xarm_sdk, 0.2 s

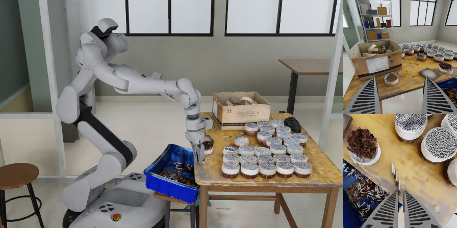R 617 -213 29, 11 13 -99, 81 -58 1, 13. L 336 269 183, 93 2 -38, 2 -100 -1, 119. Camera 1021 -1732 843, -32 88 -34, 94 34 0
right.set_servo_cartesian([616.8, -213.3, 29.4, 179.5, -9.9, 54.4])
right.set_gripper_position(93)
left.set_servo_cartesian([335.8, 269.3, 183.0, -177.9, -67.7, -1.0])
left.set_gripper_position(844)

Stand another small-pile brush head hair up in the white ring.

right.set_servo_cartesian([616.4, -208.1, 23.2, 180.2, -10.3, 53.8])
right.set_gripper_position(106)
